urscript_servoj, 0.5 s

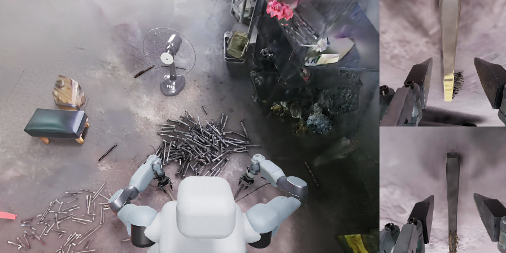R joints -16 42 -58 59 158 -41 51, 341 -335 46, -29 22 -93, -60 -80 0, 46. L joints 38 -57 19 -62 -152 42 -79, 308 198 45, -41 -28 -87, 56 -83 0, 45. Camera -87 37 1600, 52 1 -85, 0 -100 -1
servoj([-0.2853, 0.7399, -1.0102, 1.0347, 2.7624, -0.7203, 0.8925]) # right
rq_move(139) # right
servoj([0.6554, -0.9940, 0.3278, -1.0779, -2.6575, 0.7401, -1.3777]) # left
rq_move(142) # left

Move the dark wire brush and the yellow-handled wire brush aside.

servoj([-0.2858, 0.7456, -1.0158, 1.0218, 2.7590, -0.7220, 0.8840]) # right
rq_move(155) # right
servoj([0.6496, -0.9919, 0.3408, -1.0671, -2.6572, 0.7379, -1.3637]) # left
rq_move(156) # left
